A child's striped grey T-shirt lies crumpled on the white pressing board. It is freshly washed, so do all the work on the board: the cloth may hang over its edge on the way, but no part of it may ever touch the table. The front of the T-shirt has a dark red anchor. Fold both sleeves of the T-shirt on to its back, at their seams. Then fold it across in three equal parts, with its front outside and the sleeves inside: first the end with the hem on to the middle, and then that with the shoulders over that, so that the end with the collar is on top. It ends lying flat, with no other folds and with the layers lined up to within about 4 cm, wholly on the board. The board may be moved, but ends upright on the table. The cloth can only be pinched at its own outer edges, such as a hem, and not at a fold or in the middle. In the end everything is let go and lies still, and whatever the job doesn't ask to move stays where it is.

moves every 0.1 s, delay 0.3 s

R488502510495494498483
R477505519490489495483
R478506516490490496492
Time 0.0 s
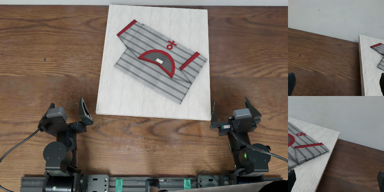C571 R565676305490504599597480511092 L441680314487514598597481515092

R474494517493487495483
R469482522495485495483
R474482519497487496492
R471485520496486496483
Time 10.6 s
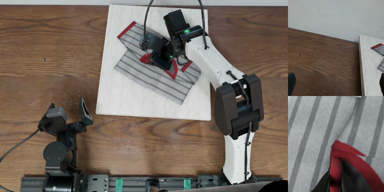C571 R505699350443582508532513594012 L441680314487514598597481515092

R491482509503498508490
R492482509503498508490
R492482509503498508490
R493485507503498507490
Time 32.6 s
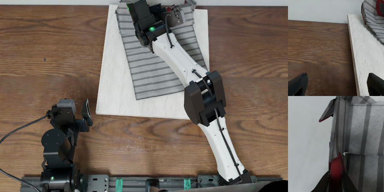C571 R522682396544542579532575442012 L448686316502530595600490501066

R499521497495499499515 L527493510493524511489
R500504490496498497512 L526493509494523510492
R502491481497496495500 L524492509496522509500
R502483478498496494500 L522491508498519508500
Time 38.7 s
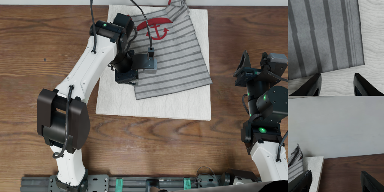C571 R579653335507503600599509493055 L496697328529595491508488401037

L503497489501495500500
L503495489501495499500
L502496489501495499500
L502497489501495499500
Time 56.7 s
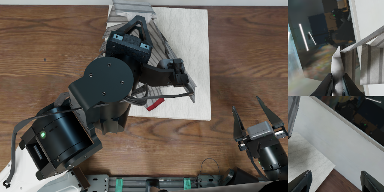C571 R557634290465495594580447527055 L500592323522508597483598496012

R511497506503518498500 L502503503
R509500508501521498500 L502502502
R518500512501524498500 L501501501
R515501512501524499500
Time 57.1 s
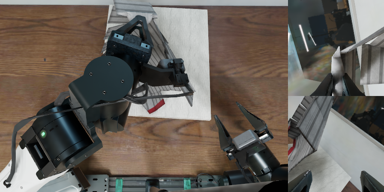C571 R546634285449495586574448542055 L500592324522508597483598496012

R511503514500524498500
R507510515498522495500
R504515513497520493500
R501515509498515493500
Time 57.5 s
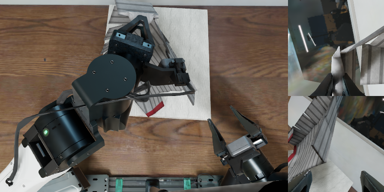C571 R541630282449491585576449540055 L501593324523508597482598496012

R498514507499511494500
R495514506500509494500
R491514503500506493500
R488515502499505492500
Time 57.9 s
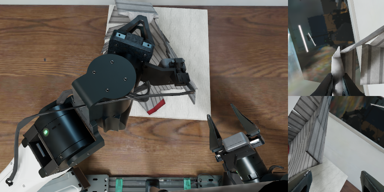C571 R541630284459492591581451532055 L501593324523508597482598496012

R489514502499504493500
R493513503500504494500
R495512502500503495500
R495513502500503494500
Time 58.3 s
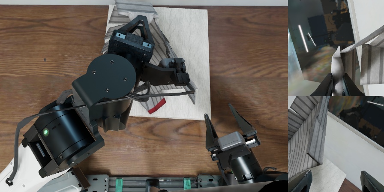C571 R539630284462493592582450530055 L501593324523508597482598496012

R495513502500502494500
R495513502500502494500
R494513502500502494500
R495509502500502495500
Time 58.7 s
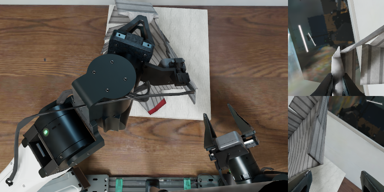C571 R539630285464493593582450529055 L501593324523508597482598496012

R497505501500501497500
R499502501
hold
hold
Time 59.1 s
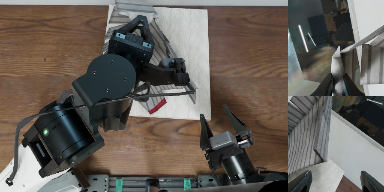C571 R538633285464495593580447528055 L501593324523508597482598496012

hold
R492499501502500501500
R485497503505500502500
R480499504506501499500
R478501505507501495500
R477499505507500495500
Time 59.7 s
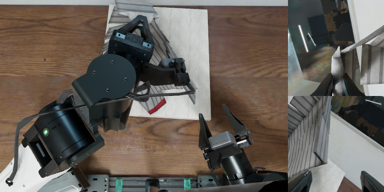C571 R536632285465492593582450527055 L501593324523508597482598496012

R477499505507500495500
R478498507507499496500
R480498511506499495500
R484497515504498496500
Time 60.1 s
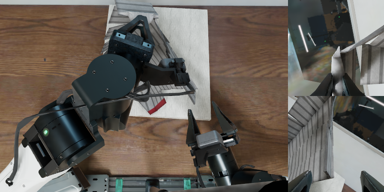C571 R531631287468486594584451522055 L501593324523509597482598496012

R487495515503497498500
R490491513502496501500
R491487510501495503494
R492484508501495504494
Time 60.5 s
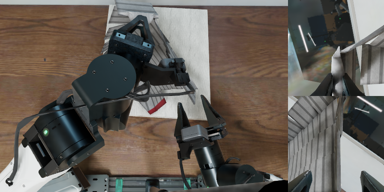C571 R525632292470483594582445516055 L501593324523509597482598496012

R494481507501496506500
R495481506502496506500
R496482506502497505500
R496481506502497506500
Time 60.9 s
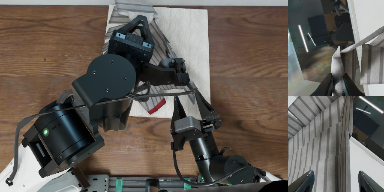C571 R523634296469484594580442517050 L501593324523509597482598496012

R498479503502497506500
R499479501502497507500
R500479499502497507500
R501481499502498506500
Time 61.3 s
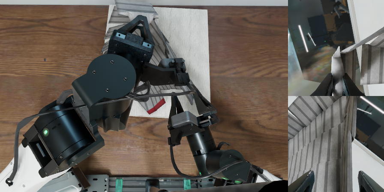C571 R521634298468484593579442517050 L501593324523509597482598496012

R501481499502498506500
R502481499502498506494
R501484499501499505494
R500491499
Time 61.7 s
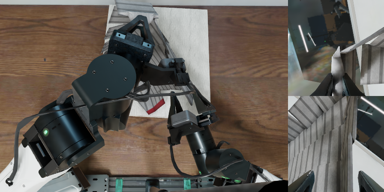C571 R521633299467484593580443518050 L501593324523509597482598496012

R500496500
hold
hold
R500501500500500499483
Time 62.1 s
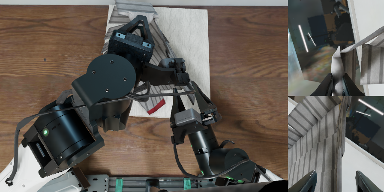C571 R521629298467481592583447518045 L501593324523508597482598496012

R500500500500500499483
R500500500500500499475
R500500500500500500482
R500500500500500500492
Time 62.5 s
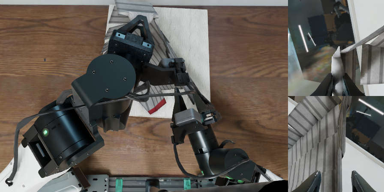C571 R521629298467481592583447518036 L501593324523508597482598496012

hold
hold
hold
R500500501500500500487
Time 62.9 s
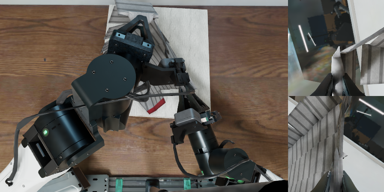C571 R521629299467481592582446518013 L501593324523508597482598496012

R500500501500500500487
R500500501500500500488
R500500501500500500488
R500500501500500500488
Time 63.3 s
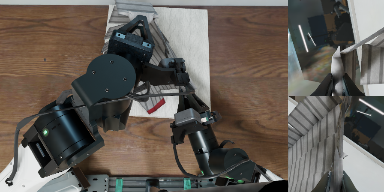C571 R521629299467481592582446519012 L501593324523508597482598496012

hold
hold
hold
hold
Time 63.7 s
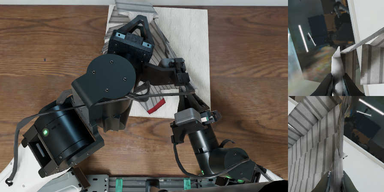C571 R521629299467481592582446518012 L501593324523508597482598496012

hold
R499498509501492498490 L491505500498499499490
R498497517501485495490 L481511500496499498490
R492495520502477495490 L474514499494499496490
R485491516503469496490 L473518497493500495490
R479492513502465495490 L477522498492500494490
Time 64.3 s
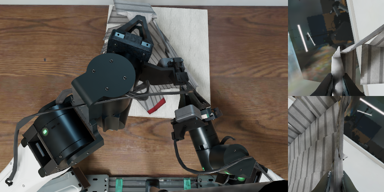C571 R522630302466483593580443519012 L499594325521510597481598494012

R476495511502463493490 L480526500491501495490
R473501511501462491490 L481528501491501495490
R475501510501463491490 L482528500491502495490
R478498508501464492490 L482527499491502495490
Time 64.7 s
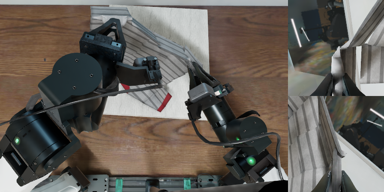C571 R526626312450483585573439531012 L487596324517514598486598489012

R481497507502465492490 L482527499491502495490
R484496508503466492490 L482528500490502495490
R487499510503467492490 L483529500490503495490
R494504513504472490490 L493533507490503494490
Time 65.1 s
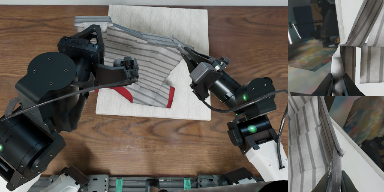C571 R523627321426490566555434552012 L477602325515520597491598481012

R501509515506476488490 L503537513489503494490
R510514517508484487490 L514541521488502494490
R514517517510490486490 L520541528489501494490
R516517518513494486490 L522544532488499494490
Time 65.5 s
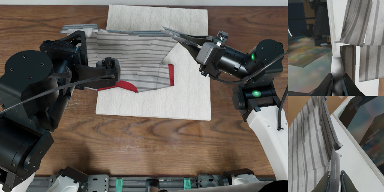C571 R522626328409496542533431565012 L470609325515527595495596473012

R511510512514496490490 L517536522490499496490
R512510515515497490490 L517535520491499496490
R514514518512497489490 L520535522491499495490
R518516524513497488490 L523542527489498495490
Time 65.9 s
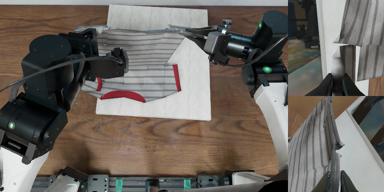C571 R527631335406508533518428567012 L474618333516535592500594465012

R512514519514497490490 L519539521490499497490
R512514518516497491490 L519539521490499497490
R514517518514498492490 L520537522491499497490
R520522523513498491490 L525541527490499496490
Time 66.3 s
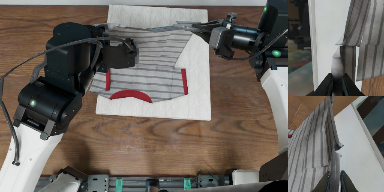C571 R532635341407516533509424564012 L480625340517540590504591459012

R514519517510498493490 L520535519491499497490
R514520517512498494490 L520532519491499497490
R515522517513498496490 L522528521492499497490
R520528521512498496490 L527531527492500497490
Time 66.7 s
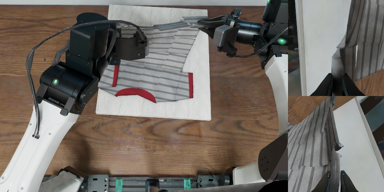C571 R538640347408520534503418557012 L485635347517546587507587452012

R515525515508498497490 L521524519494500497490
R513525515508498497490 L520522519494500497490
R513524516508498498490 L522520522494500496490
R516529521509498498490 L526527527493501496490
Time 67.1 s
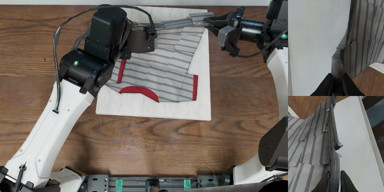C571 R544647353409521536499412548012 L491645354516554583509583445012

R510534524504499498490 L520536528490502496490
R502535524500499498490 L513537529490503496490
R496531523498499498490 L508533527491503496490
R495522517 L503524519494502497490
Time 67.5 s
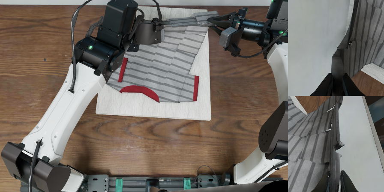C571 R549655359410521537497410543012 L495651362516558580510579440012

R492521515497500497490 L502522516494503497490
R490519514497500497490 L502519515495503497490
R488521514496500498490 L500520515495503498490
R488523512494500498490 L500521512494503499490
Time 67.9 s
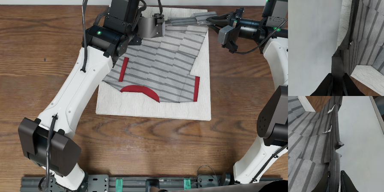C571 R551662366410523537496411545012 L497660369518564575511574434012

R489522510494501498490 L502519510495503499490
R490518508495501498490 L502517508496503499490
R490517507495500499490 L502516507496503500490
R490516508496500499490 L502516507496503500490
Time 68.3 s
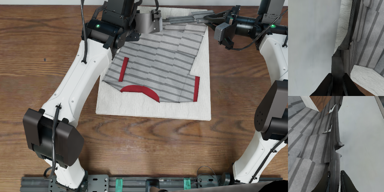C571 R549666370411525537495412547012 L496664374520566572513572431012

R490518507496500499490 L502516507496503500490
R490518506496500499490 L501517507496503500490
R491515505497499499490 L502516505496502500490
R492512504 L502514502497502500490
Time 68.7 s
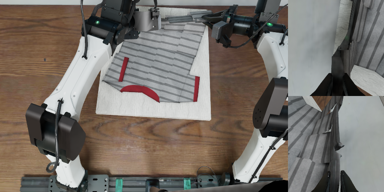C571 R549668371411526537495413550012 L496666376521567571512570430012

R492511502 L503512500497502500490
R492511501 L503511500497502500490
R491512501 L503511500497502500490
R491512501 L503511500497502500490
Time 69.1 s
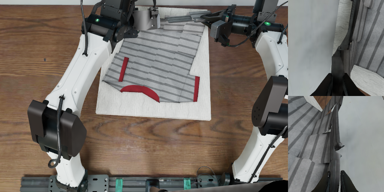C571 R548669373411527537495414551012 L495667377521568570512570429012

R493511500 L502510501
R496507500 L501507500
R499503500 L501503500
R500502499
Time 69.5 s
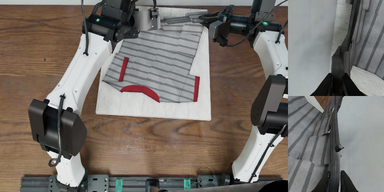C571 R547670373411528536495415552012 L496669377522569569511569428012

hold
hold
hold
hold
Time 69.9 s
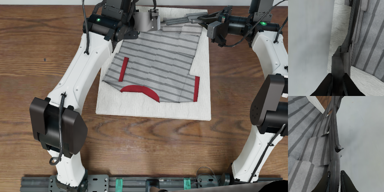C571 R546671373411528536494415552012 L496670377523570568511568427012

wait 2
R496511508497501500490 L496510511498501500490
R491520517495503500490 L493520521495502500490
R490523522495503500490 L490526524493502500490
R489522525494504500490 L489530525492503499490
R491518527495505500490 L491527525493504498490
R493513524496505500490 L494522521494504498490
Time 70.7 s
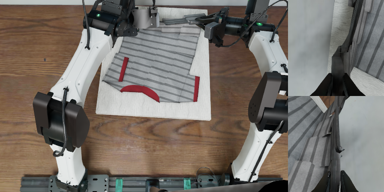C571 R544676375411529536494416554012 L495674381523572566510565425012

R493516521496505500490 L494529515492505499490
R494518520496505499490 L495533511490505499490
R495520517495506499490 L495538507489505499490
R495520514495506500490 L494539504489504499490
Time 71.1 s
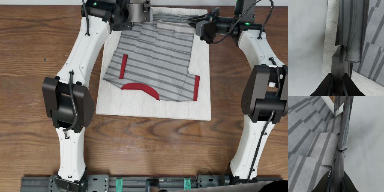C571 R541685382412532536495420559012 L492682389525577559509559419012

R495516507495506500490 L495536497488504499490
R495516500493505500490 L496532493488504498490
R497512497493504500514 L498518495493503498514
R499507498495503501506 L500507498497502498507
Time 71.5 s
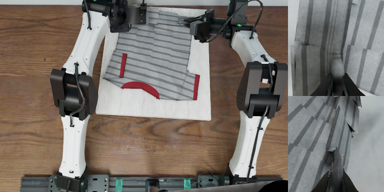C571 R539692386414534538497422562012 L489695389527585546506546412012

R501501499497502501521 L501498500499502499522
R501499499498502501515 L501496500500501499515
R513494492498501501509 L498489497500501499508
R526488486 L494481492
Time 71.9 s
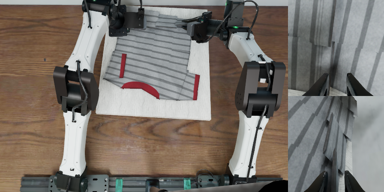C571 R537694386415536539499424566024 L488701387528588538504539408024

R525485486 L494479494
R530465484504501501500 L491471492
R529452478506500500500 L489467485
R520453474504506504500 L488474472497503493500
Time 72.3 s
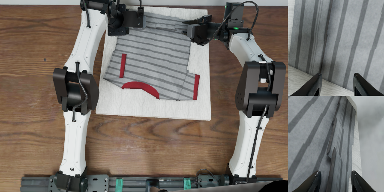C571 R538697384415538537499428570035 L488699385528589536503537407035

R512460474503513506500 L488479462494506487500
R505474471495518510500 L490489457491508482500
R504486471487522512500 L493496456489509480500
R505491473485524512500 L497499455489510479500
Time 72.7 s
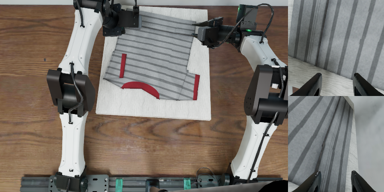C571 R546693379417538540500428570035 L485696382529589534504535406035

R505491474484525512500 L499497453489511478500
R503489475486525512500 L500494453490511478500
R503488476487526513500 L499492455491511477500
R504489477488526513500 L499492456492511477500
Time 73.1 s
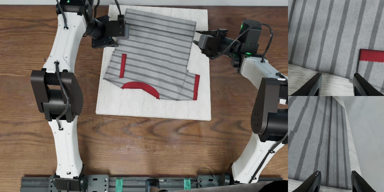C571 R547690368423533555521432570035 L480699366547587516503517401035

R506491477488527512500 L498493457492511477500
R506491477489527512500 L501493472497508483500
R507490478490527512500 L504495487502505489500
R508490478491527512500 L506498493502503493500
